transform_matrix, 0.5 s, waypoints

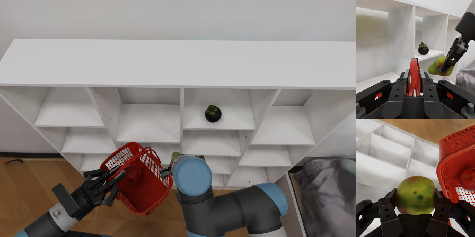R 421 1 265, 43 9 -90, -35 93 -8, 53. L 378 190 302, 71 -70 -6, -70 -71 0, 15. Camera 142 3 971, 55 1 -84, 1 -100 0
right matrix: -0.829 -0.352 0.434 0.421 -0.349 0.933 0.090 0.001 -0.437 -0.077 -0.896 0.265; gripper: 0.053
left matrix: 0.045 -0.705 0.708 0.378 -0.039 -0.709 -0.704 0.190 0.998 0.004 -0.059 0.302; gripper: 0.015

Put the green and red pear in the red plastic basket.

right matrix: -0.869 -0.384 0.313 0.370 -0.397 0.918 0.023 0.083 -0.296 -0.104 -0.949 0.243; gripper: 0.013
left matrix: 0.045 -0.705 0.708 0.378 -0.039 -0.709 -0.704 0.189 0.998 0.004 -0.059 0.302; gripper: 0.000
